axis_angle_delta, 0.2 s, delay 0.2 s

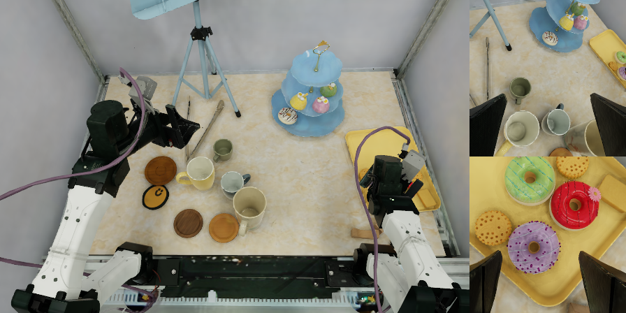R 229 -397 75, 57 -56 -61, -68 -73 4, 79. L 290 165 325, 75 -62 -25, -52 -77 37, 89. Camera -160 12 950, 49 4 -87, 1 -100 -4

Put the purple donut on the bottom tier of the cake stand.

right position: 0.9 0.4 -0.7; rotation: 0.35 -0.77 0.54 2.8; gripper: 8.0
left position: 0.0 0.0 0.0
